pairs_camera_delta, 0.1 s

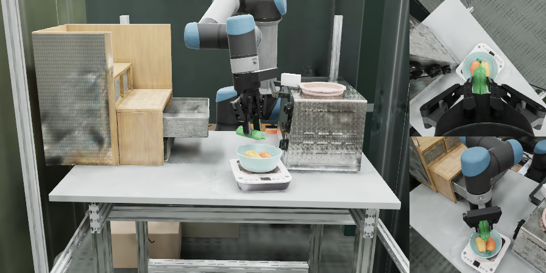R 132 -25 1325, 13 97 18, -70 22 -68, 34. Camera 515, 0 -96 -30

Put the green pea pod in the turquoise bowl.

position x=+23 y=+22 z=-15 rotation rx=+0.0 ry=-2.1 rz=-0.3 grip=-34
